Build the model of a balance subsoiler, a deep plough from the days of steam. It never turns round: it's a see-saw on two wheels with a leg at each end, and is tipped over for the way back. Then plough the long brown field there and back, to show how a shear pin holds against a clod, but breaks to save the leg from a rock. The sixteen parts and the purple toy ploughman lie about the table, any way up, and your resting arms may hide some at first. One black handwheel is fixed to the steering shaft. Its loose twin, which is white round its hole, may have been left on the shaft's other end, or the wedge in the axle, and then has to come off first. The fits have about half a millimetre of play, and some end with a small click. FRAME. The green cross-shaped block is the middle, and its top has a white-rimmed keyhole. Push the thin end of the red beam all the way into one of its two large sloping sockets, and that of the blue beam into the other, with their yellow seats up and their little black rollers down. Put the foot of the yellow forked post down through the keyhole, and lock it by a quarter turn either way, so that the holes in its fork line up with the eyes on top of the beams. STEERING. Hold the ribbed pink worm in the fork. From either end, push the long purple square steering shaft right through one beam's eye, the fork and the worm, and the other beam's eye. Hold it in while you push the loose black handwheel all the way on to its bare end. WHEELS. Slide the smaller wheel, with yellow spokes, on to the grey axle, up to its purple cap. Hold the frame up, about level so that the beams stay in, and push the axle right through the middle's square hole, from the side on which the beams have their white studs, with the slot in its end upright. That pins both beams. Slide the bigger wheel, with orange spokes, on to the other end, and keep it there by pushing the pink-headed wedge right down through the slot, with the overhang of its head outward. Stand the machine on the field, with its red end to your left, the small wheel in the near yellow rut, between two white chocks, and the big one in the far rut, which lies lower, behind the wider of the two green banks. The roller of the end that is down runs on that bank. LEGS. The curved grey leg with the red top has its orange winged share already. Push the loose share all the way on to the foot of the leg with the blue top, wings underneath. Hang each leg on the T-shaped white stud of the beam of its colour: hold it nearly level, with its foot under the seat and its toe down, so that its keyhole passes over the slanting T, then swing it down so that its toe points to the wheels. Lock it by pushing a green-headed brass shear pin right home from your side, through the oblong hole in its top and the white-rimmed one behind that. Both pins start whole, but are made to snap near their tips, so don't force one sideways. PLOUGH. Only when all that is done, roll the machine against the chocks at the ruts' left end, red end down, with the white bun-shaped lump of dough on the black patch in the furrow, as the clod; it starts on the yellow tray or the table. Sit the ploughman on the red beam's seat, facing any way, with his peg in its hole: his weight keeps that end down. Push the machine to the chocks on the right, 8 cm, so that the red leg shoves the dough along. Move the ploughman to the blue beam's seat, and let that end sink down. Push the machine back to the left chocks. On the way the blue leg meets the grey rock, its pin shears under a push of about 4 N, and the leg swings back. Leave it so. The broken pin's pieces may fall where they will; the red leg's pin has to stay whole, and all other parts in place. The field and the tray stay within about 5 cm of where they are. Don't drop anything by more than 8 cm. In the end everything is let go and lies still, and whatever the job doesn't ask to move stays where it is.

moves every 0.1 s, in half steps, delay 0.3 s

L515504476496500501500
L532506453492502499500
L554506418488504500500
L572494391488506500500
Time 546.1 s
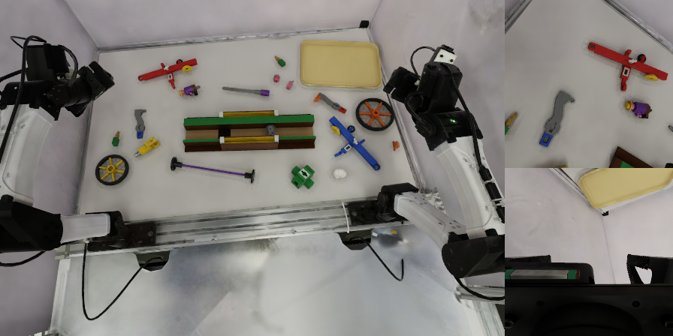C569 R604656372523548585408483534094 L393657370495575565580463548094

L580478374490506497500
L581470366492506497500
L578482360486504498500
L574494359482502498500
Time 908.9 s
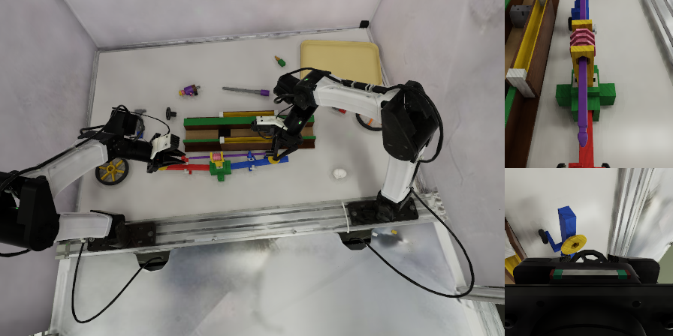C569 R514696334454572448507445417045 L447694331583556502503499400020

R502492502498496500490
R502492502
R500492502
R500492502
R501492504
R500492502
R500492502
R499494504
R499498504
R496500503
R496504503 L498504500
R496504503 L498504500
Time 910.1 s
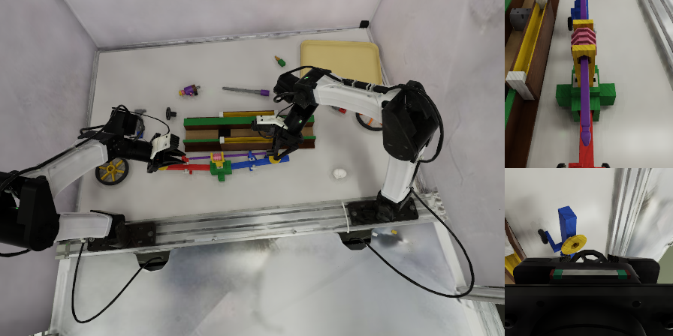C569 R514694334455572448507445417045 L447694331584555502503499400020

R496502503 L498504500
L498504500
L498504500
L498504500
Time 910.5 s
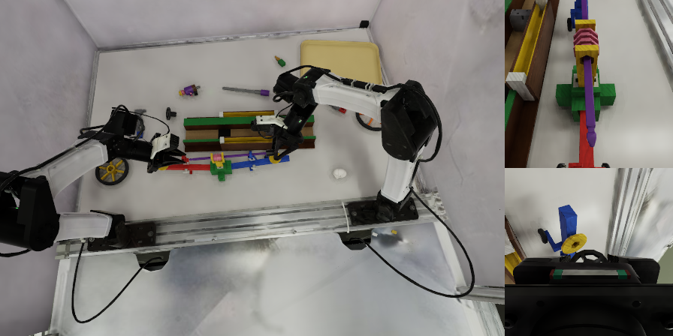C569 R514695334456572447509445417045 L447693331584555502503499400020

L498504500
hold
hold
hold
R497496492
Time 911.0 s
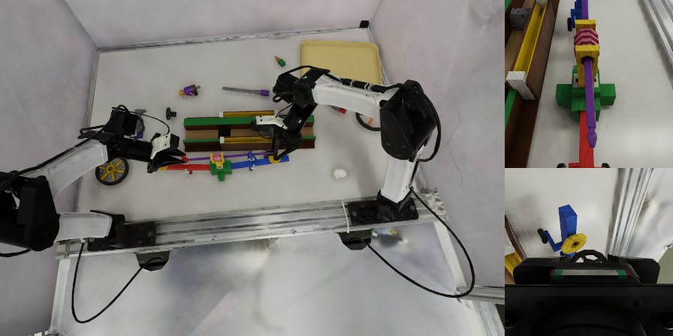C569 R514695334455572447509445417045 L447694331583555502503500400020

R494496487496504501490
R494494483496504501490
R497496490
R499498494
R500498498
R499498496
R500496498
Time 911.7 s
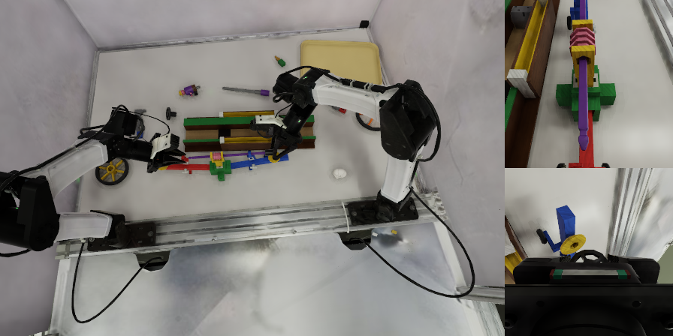C569 R513695335454572447507444417045 L447694331583556502503500400020

R498496498
R498498498
R497498496
R498498498
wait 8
R494496499 L504496499502502500490
R488492500501500504490 L508492501504504497490
R482490500 L510488501505506495490
R478488501501498508490 L512484502507506493490
R474486501501498508490 L515480504509508493490
R476488501503498508490 L514480502507508493490
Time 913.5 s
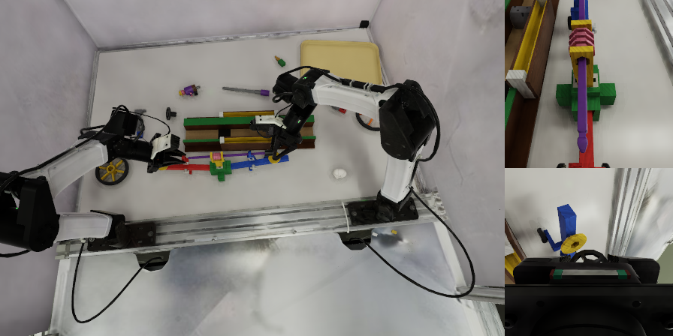C569 R513695334454571447507443418045 L447694331583556502503500400020

R474486501503498510490 L514482500505506491490
R470486502504498512490 L514482498505506491490
R468486504506498511490 L514484498505506491490
R468486504506498511490 L508488497501504494490
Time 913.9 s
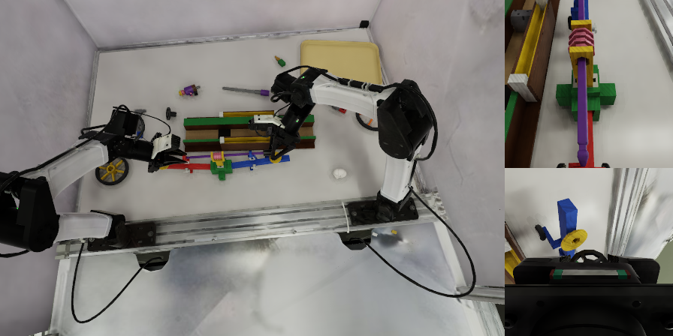C569 R512695334454570446507442419045 L448694331583555503502502400020

R472488504506498511490 L501496496497502496490
R473488506506498511490 L495500495494498499490
R474488505506498511490 L495500495494498499490
R473488506506498511490 L495500495494498499490
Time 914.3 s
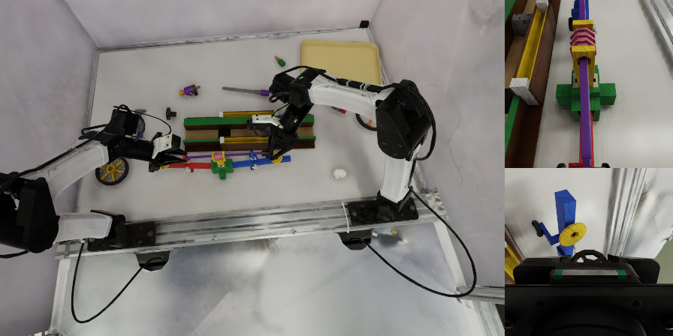C569 R510694334454570445507442419045 L449693331583555503501503400020

R470488504508498511490 L495500495494498499490
R468488504508498511490 L495500495494500499490
R466488505508498511490 L497500494494500499490
R467490508509498509490 L499500494
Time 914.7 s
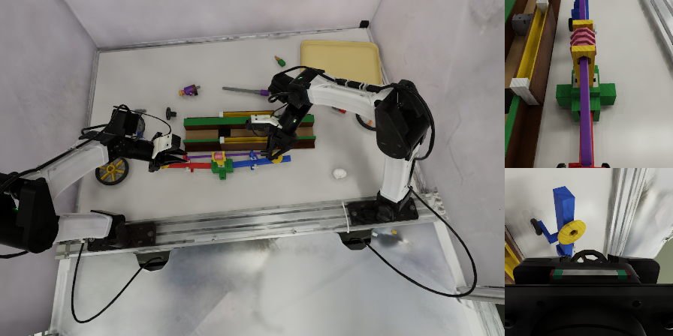C569 R510694334454570445507441419045 L449693331583555503502503400020

R467492510511498509490
R465492511511498509490
R465492511511498509490
R463492511511498509490
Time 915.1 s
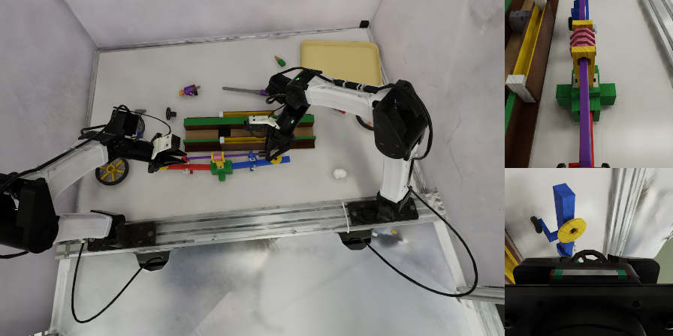C569 R508695333454570445507441419045 L448693331583555502502501400020

R465492511511498509490
R469494508509498505490
R473494506508500503490
R483498506508500501490 L498500502
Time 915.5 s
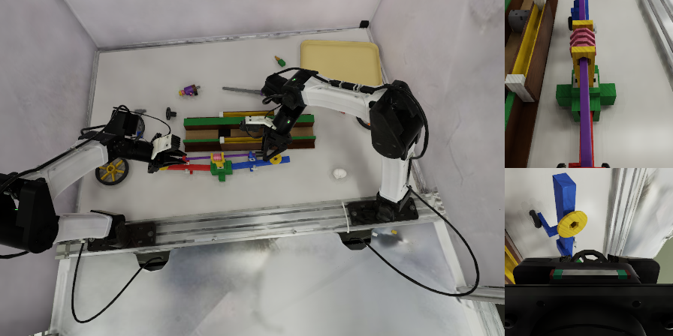C569 R506695333454570445507441419045 L448693330583555502502500400020

R495502505508500499490 L496504503500500500490
R501504506508500497490 L494506503498498502490
R501504506508500499490 L496506503
R501504506508500499490 L496506503
